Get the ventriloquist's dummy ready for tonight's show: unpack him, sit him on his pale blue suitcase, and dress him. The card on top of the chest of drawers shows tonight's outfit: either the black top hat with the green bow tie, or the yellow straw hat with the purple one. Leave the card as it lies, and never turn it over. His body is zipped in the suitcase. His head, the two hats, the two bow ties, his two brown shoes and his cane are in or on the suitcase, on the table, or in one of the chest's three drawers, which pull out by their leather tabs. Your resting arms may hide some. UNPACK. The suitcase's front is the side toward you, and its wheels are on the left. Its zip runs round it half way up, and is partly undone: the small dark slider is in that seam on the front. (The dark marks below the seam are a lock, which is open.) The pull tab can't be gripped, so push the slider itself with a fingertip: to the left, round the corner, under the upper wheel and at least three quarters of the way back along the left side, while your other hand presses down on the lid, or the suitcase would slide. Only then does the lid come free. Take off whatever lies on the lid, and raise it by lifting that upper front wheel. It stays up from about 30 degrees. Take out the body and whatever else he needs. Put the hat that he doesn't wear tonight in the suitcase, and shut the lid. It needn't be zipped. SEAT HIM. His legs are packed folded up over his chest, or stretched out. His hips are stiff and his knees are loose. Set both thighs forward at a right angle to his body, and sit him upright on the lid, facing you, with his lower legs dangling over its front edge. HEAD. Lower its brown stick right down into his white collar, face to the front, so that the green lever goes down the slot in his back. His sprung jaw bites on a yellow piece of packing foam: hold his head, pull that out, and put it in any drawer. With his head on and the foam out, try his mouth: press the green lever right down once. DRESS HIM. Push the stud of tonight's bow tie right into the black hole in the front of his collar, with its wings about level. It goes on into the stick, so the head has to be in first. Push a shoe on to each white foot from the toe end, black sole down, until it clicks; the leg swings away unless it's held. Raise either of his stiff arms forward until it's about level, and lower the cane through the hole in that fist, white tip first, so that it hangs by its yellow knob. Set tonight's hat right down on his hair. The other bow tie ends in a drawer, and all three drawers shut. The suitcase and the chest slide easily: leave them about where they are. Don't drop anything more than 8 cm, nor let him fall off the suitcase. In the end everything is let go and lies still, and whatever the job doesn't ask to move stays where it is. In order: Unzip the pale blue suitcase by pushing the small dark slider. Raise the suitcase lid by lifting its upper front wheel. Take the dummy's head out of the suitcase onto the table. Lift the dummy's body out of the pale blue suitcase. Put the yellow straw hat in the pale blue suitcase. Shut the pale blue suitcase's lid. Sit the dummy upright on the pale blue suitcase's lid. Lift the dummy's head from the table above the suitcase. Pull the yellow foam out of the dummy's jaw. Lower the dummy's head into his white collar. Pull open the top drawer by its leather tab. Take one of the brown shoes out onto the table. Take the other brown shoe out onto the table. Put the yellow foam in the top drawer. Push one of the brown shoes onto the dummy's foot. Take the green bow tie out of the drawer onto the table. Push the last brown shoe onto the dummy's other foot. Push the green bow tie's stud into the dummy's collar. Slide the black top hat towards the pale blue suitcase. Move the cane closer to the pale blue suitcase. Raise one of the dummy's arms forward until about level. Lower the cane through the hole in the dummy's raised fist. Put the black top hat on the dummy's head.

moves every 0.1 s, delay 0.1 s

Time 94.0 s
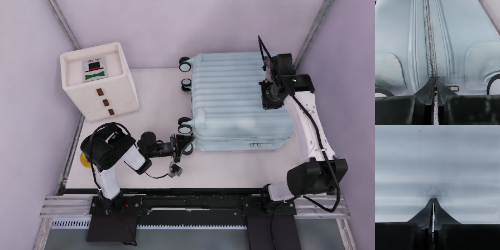C559 R566680377503585553600493504000 L497713361599507508494600499000

R486536482482496506500 L496499513501504500500
R486536482482496506500 L497499513501504500500
R486536482482496506500 L497499513501504500500
R486536482482496506500 L497499513501505500500
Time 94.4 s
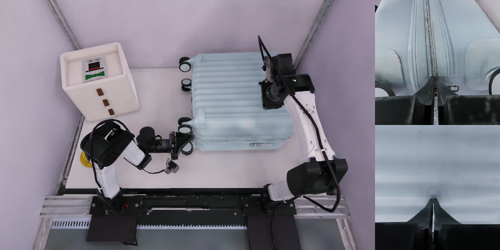C559 R566680377503585553600493504000 L497713363600506500494600499000

R486536482482496506500 L497499513501505500500
R486536482482496506500 L497499514501505500500
R486536481482496506500 L497499515501505500500
R486536482482496506500 L498499516502504500500
